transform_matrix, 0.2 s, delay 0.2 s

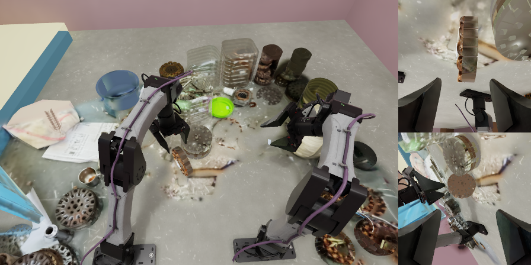R 314 -267 235, 51 53 -67, -46 -49 -74, 75. L 342 55 146, -10 -4 -99, 51 -86 -2, 67. Camera -85 -5 837, 57 -3 -82, -6 -100 0
right matrix: 0.726 -0.457 0.513 0.314 -0.687 -0.493 0.533 -0.267 0.009 -0.740 -0.673 0.235; gripper: 0.075
left matrix: 0.855 0.510 -0.096 0.342 0.509 -0.860 -0.038 0.055 -0.102 -0.017 -0.995 0.146; gripper: 0.067

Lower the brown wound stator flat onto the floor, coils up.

right matrix: 0.726 -0.457 0.513 0.314 -0.687 -0.493 0.533 -0.267 0.010 -0.740 -0.673 0.235
left matrix: 0.854 0.486 -0.189 0.334 0.480 -0.874 -0.078 0.049 -0.203 -0.024 -0.979 0.118; gripper: 0.065
